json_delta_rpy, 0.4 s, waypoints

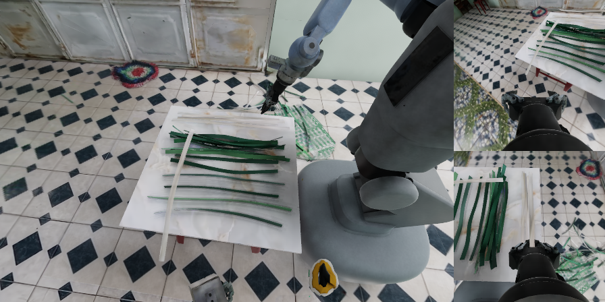R 382 -266 62, 33 0 -94, 0 -100 0, 17. L 532 434 152, 39 -28 -87, -82 -53 -20, 103. Camera 448 457 722, 7 -59 -80, -99 -13 0

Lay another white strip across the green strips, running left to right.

{"right": {"position": {"x": 27.3, "y": 23.6, "z": 30.0}, "rotation": {"roll": 0.1, "pitch": -0.5, "yaw": 8.5}, "grip": 0.00}, "left": {"rotation": {"roll": -0.1, "pitch": 0.1, "yaw": -0.1}, "grip": 1.00}}
